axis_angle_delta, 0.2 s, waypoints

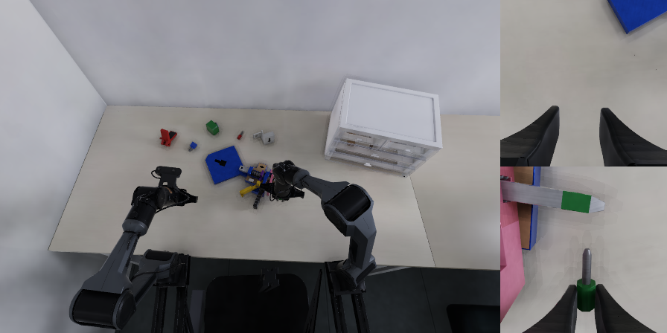R 264 -84 40, -3 -3 -100, -21 -98 4, 12. L 215 275 164, 38 -4 -92, -11 -99 0, 29. Camera -93 13 992, 46 2 -89, 3 -100 -1

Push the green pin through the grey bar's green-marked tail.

right position: 0.8 1.0 0.1; rotation: 0.24 -0.20 -0.95 5.7; gripper: 0.0
left position: 0.0 0.0 0.0; gripper: 2.9
